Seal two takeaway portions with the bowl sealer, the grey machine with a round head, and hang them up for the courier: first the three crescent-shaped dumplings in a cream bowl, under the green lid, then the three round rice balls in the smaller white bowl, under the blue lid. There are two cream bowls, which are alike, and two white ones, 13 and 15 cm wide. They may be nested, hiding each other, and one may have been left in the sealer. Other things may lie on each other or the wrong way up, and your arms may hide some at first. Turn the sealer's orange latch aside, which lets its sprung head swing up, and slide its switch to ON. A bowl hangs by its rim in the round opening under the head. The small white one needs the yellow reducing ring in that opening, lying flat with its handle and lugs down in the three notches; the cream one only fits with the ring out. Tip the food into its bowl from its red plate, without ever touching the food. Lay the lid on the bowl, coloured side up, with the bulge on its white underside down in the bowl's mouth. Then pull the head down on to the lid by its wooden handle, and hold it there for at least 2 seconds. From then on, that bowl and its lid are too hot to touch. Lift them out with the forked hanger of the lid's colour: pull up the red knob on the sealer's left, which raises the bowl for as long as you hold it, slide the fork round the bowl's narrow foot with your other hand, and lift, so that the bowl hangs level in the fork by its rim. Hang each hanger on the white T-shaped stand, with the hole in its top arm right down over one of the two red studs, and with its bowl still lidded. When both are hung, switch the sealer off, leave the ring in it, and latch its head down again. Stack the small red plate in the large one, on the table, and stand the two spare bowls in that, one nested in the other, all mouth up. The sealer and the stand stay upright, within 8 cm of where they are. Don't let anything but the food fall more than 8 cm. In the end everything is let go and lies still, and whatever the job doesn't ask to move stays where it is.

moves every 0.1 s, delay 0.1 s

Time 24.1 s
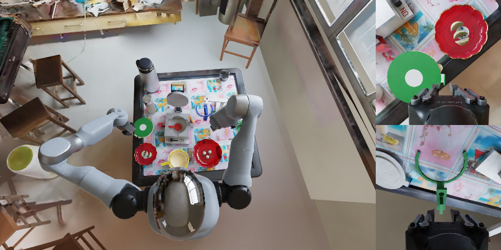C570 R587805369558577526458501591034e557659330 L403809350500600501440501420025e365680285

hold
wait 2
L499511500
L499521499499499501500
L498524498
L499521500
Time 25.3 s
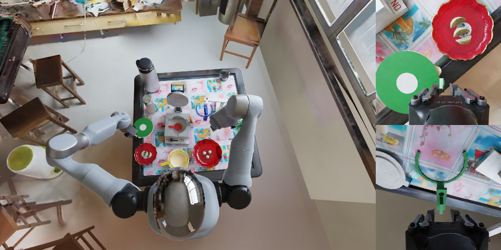C570 R587805369558577526458501591034e557659330 L402821349499600500440499420025e367684290

hold
hold
L500500501500500500476
L500500500500500500476
L500500500500500500485
hold
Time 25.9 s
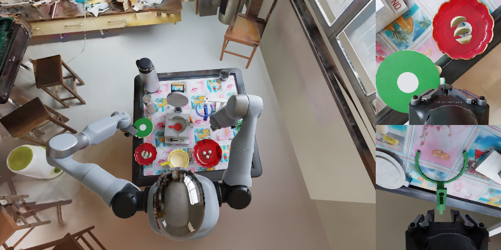C570 R587805369558577526458501591034e557659330 L402821349499600500440499420003e367684290

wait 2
L500492500
L500483500
L501483500
L502489500
L502495498
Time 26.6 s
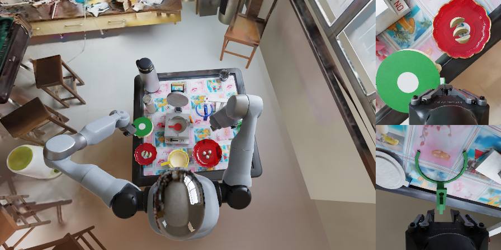C570 R587805369558577526458501591034e557659330 L402816350498600500440499420003e367682288

L501497499
hold
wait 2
L511497494500506499499
L521496489500513499499
L537495481499522499499
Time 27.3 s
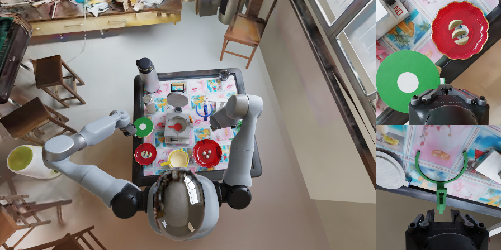C570 R587805369558577526458501591034e557659330 L404814348499600500436500423003e367681288

L548494475499528499499
L555494471500532499499
L556497469500532499499
L557500467499532499499
L556502467499533499499
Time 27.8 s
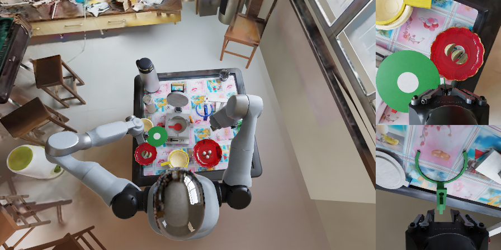C570 R587805369558577526458501591034e557659330 L428812337499600501407500464003e372678294

L555504466499533500499
L555505466499533500499
L554504467499532500499
L550504468499530500498
L539503475499524499499
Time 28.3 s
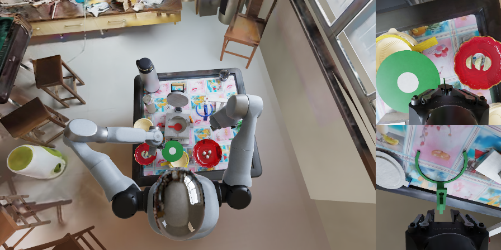C570 R587805369558577526458501591034e557659330 L455814322499600501402499520003e386677309

L529503481498517499499
L516502490499509500499
L510501494500506500499
L504501497
L502500497
